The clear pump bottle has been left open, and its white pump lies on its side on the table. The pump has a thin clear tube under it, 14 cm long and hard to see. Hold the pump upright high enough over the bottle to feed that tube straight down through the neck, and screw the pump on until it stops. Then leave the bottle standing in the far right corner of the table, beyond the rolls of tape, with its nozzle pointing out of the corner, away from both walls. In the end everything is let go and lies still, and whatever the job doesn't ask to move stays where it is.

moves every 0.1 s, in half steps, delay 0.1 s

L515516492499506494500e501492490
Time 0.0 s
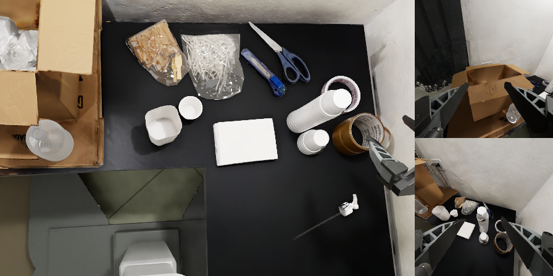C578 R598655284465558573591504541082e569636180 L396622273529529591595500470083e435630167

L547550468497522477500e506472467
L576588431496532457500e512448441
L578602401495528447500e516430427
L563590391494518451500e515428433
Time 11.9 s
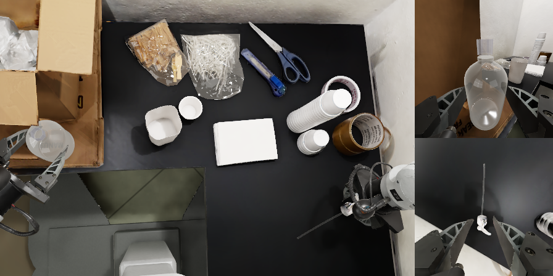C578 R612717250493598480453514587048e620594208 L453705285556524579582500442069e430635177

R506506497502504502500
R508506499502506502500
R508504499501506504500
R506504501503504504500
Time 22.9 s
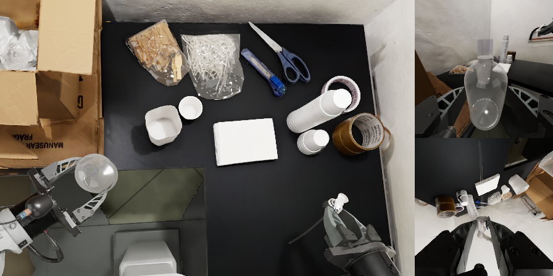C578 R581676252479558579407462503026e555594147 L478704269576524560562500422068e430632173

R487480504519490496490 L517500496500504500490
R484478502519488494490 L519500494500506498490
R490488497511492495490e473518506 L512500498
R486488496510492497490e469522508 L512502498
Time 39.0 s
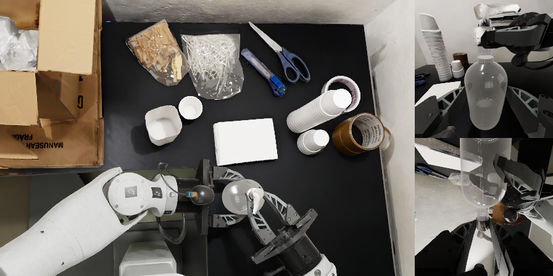C578 R548690258440505580420502440026e556627165 L554711256597524500500500400068e442647217

R498508500
R498508500
R496508499
R496508499
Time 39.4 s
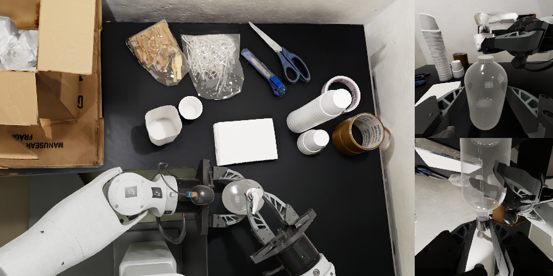C578 R548692258440505580420502440026e556627166 L554711256597524500500500400068e442647217

R496504499
R496504499
R500500500
hold
hold
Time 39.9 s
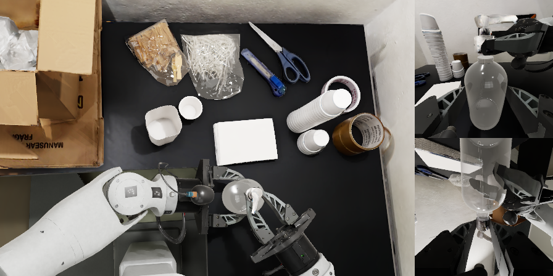C578 R548692258440505580420502440026e556628167 L554711256597524500500500400068e442647217

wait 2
R500500500500500500540
R500500500500500500540
R500500500500500500540
R500500500500500500530
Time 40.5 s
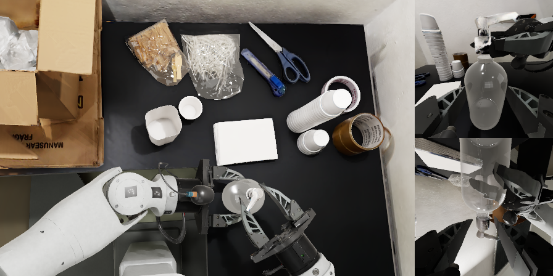C578 R548692258440505580420502440059e557628167 L554711256597524500500500400068e442647217

R500500500500500500516
R500500500500500500507
hold
hold
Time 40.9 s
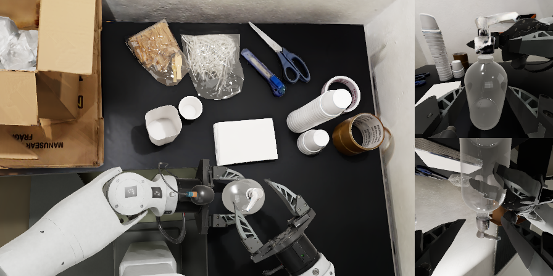C578 R548692258440505580420502440081e557627166 L554711256597524500500500400068e442647217

hold
R502480468492504513500
R507458436484508526500
R514454439478508529500
R521454462476508529500
R530454486476508527500e539440465
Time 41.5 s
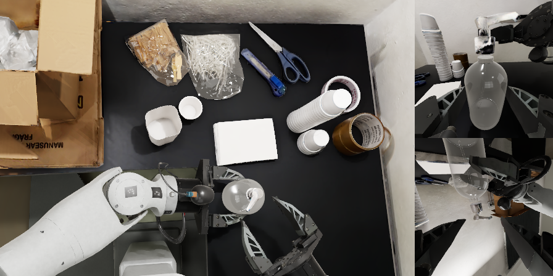C578 R551683249445504583418477447081e559617158 L554711256597524500500500400068e442647217

R535458495474506525500e546440470
R530462500471504522500
R531464506469506520500
R531462510469504518500
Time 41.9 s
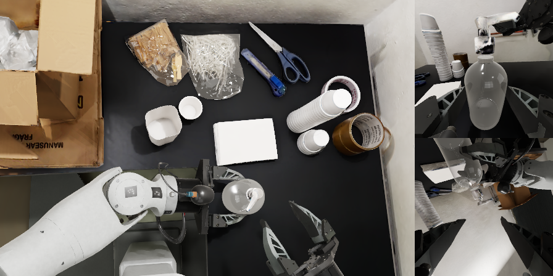C578 R559676250448513584422452459081e565606153 L554711256597524500500500400068e442647217

R527464510468502516500
R522466513466502512500
R518468515466502510500e504460488
R514470518464504509500e491472491
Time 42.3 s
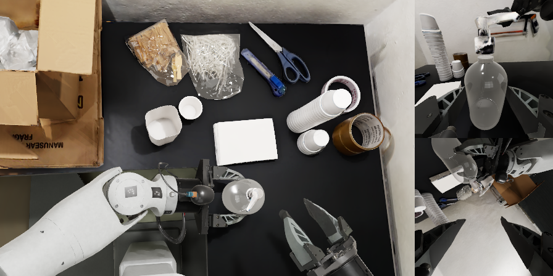C578 R563670252447526581427437473081e569598151 L554711256597524500500500400068e442647217

R515474524465506507500
R509478525467506506500
R507482525467508504500e484504498
R502488514482504502500e468520498
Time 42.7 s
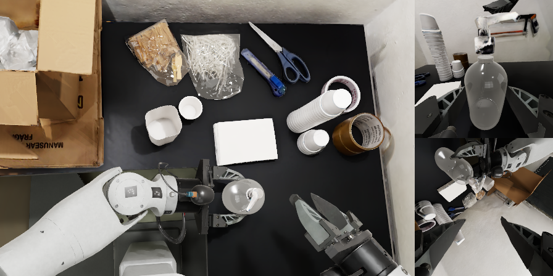C578 R565667256449547572431427498081e569594150 L554711256597524500500500400068e442647217

R503486521482506500500
R505492521470508500500
R497484522468504498500
R494488515466502495500
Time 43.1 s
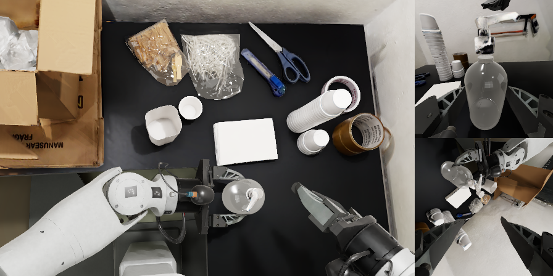C578 R565666259451558565432428513081e567597150 L554711256597524500500500400068e442647217

R490492513469496494500
R488494513471492490500e603472526
R489510509470484486500e626466541
R491520509470482484500
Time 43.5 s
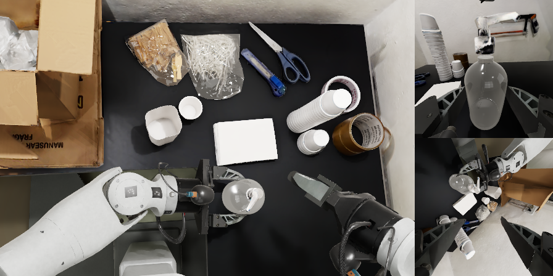C578 R563666261454577545426439529081e581598156 L554711256597524500500500400068e442647217

R497514510483488488500
R494512513489490492500e576474549
R494520513485494492500e587466562
R497528508481492489500
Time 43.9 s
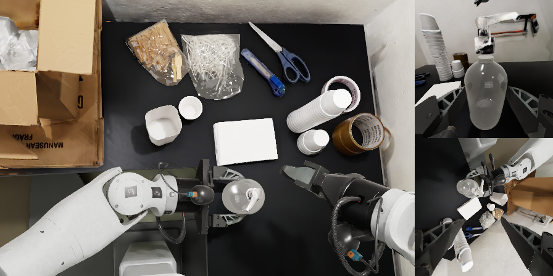C578 R562669264457584533421447530081e596596165 L554711256597524500500500400068e442647217

R495524507483494492500
R493524507485496490500
R490526503483498490500
R488526500481498489500
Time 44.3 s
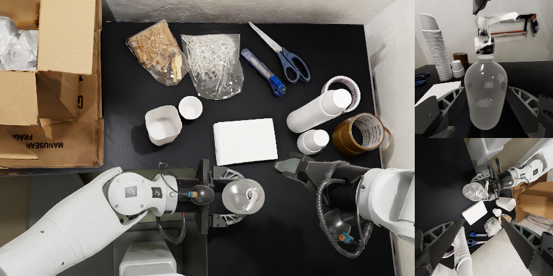C578 R561674265462590521416457533081e609593178 L554711256597524500500500400068e442647217

R492524501485498490500
R488520498487498490500e522510549
R485520494487500490500e518510549
R478518495489500490500
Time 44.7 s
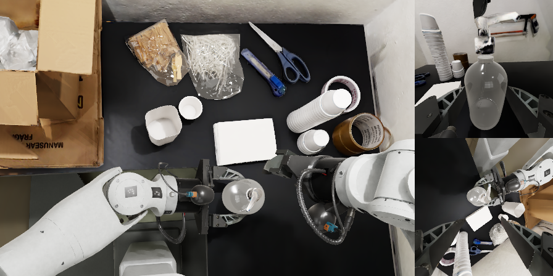C578 R559679264469594510413467537081e616593191 L554711256597524500500500400068e442647217

R479520489489500490500
R483516490489500490500
R487516490493502489500
R491518491496502485500
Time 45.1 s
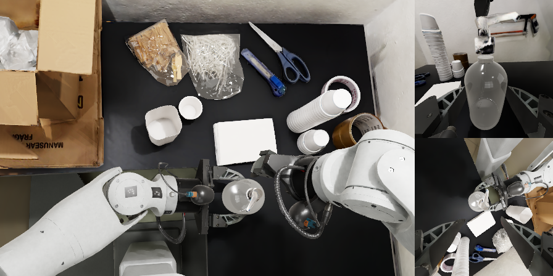C578 R555683262476597503411476540081e620590205 L554711256597524500500500400068e442647217

R490518487496502485500
R489514488498502488500
R491512489498502488500
R499508490497500490500
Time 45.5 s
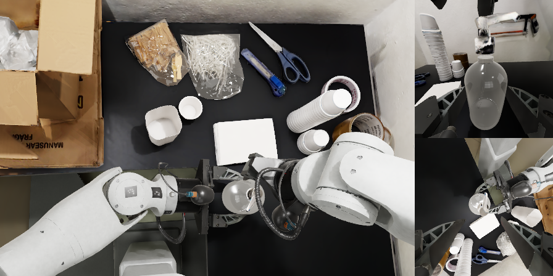C578 R553686261485599502411485544081e622580225 L554711256597524500500500400068e442647217

R498510488499498494481e485482552
R493512491499502496481e489500537
R493512491499502496489
R495510493499502496500
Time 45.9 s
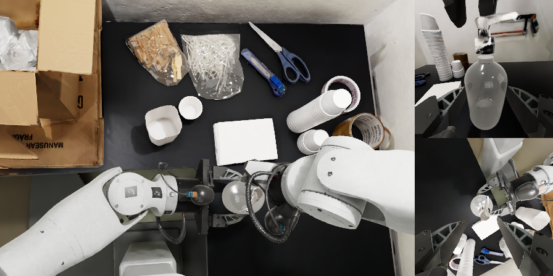C578 R553688259490600501411491544064e618572241 L554711256597524500500500400068e442647217

R497510496499502494500
R496510497e480494542
R494508497501502496500
R499508496
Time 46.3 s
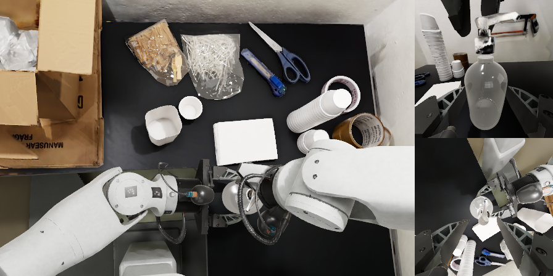C578 R551690258494600501411494545064e615572249 L554711256597524500500500400068e442647217

R499508496498500498500
R498508498499502496500e482494532
R498506500e477492537
R496506497501500496500
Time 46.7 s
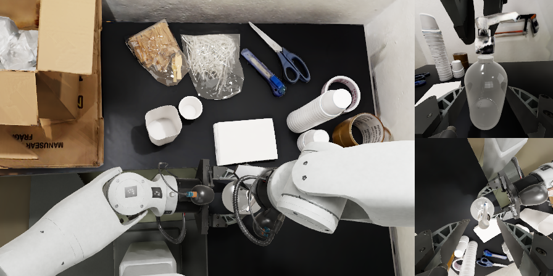C578 R551691257496600501411496546064e612572254 L554711256597524500500500400068e442647217

R500508498
R498508498498502498500
R498508498499502496500e478496529
R498506500e473494537
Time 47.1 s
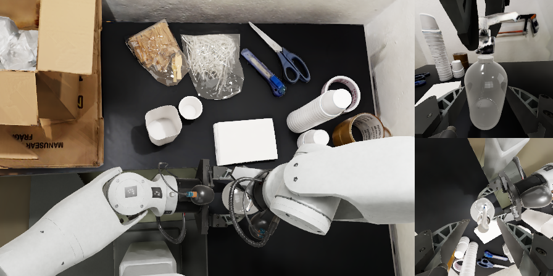C578 R550693256498600500412498547064e609572259 L554711256597524500500500400068e442647217

R498506500501500496500
R502504502
hold
hold
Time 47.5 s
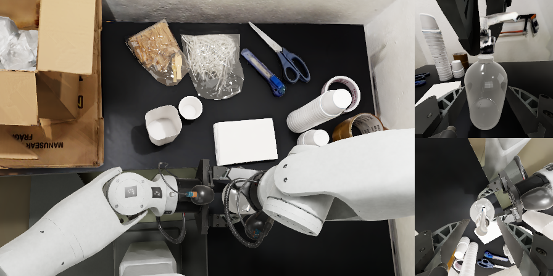C578 R550693256500600500411500546064e606571263 L554711256597524500500500400068e442647217

hold
R504504503500502500467
R503506504500502500467
R502506502500500500480
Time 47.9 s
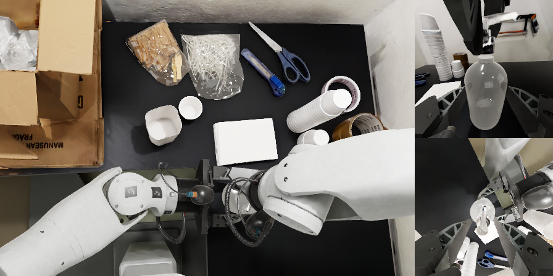C578 R551694256501600500412500547034e605571264 L554711256597524500500500400068e442647217

R500502502500500500467e488492513
R498500502500500502469e488490511
R502500502500500500474
R502500502500500500474
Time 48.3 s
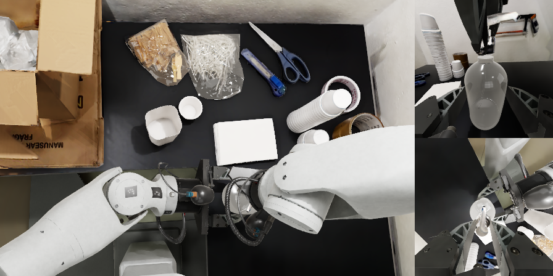C578 R550694256500600500412500547027e605571264 L554711256597524500500500400068e442647217

R500500502500500500474
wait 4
R500500502500524500490
R500500502500548500490
R500504502502556500490
R500508502502556500490e517522480
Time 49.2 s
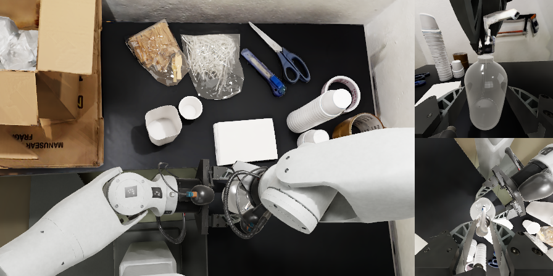C578 R551694256500600500428501569027e608573261 L554711256597524500500500400068e442647217

R500506500502556500490e512518483
R502500502502556500490
R502494502500556500490
R500492502500558500490
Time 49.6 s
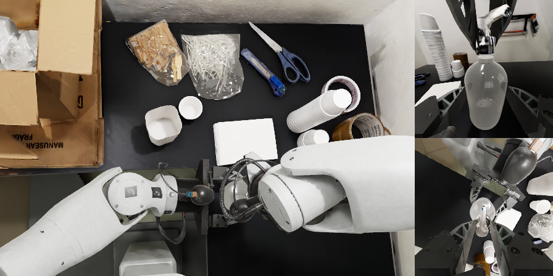C578 R551694256501600500458501591027e611577256 L554711256597524500500500400068e442647217

R496498501502556500490e510512483
R496504501502556500490e497502504 L496504497
R500500500500500500490 L498504498
R500500500500500500490
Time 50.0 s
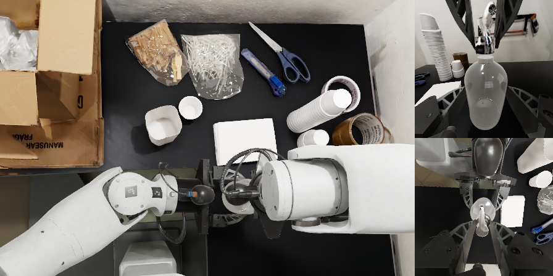C578 R551694256500600499492501600027e613580253 L554711256597524500500500400068e442647217

R500500500500512500490
R498500500500508500490
hold
hold
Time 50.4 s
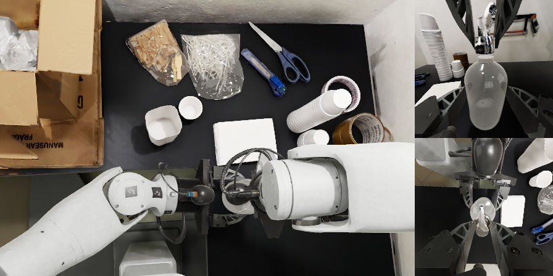C578 R551694256501600499494501600027e613579253 L554711256597524500500500400068e442647217

hold
R498500500500504500490
R498500500500510500490
R498500500502512502490
R500500500502512502490
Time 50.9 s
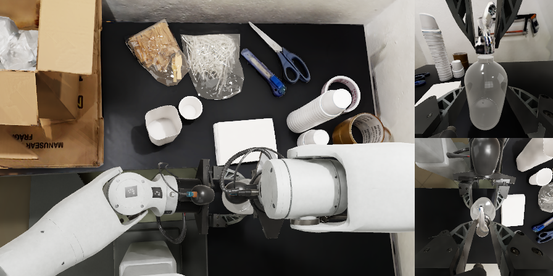C578 R551694256501600499499501600027e613580253 L554711256597524500500500400068e442647217

R500500500500508500490e495492509
Re492492515
hold
hold
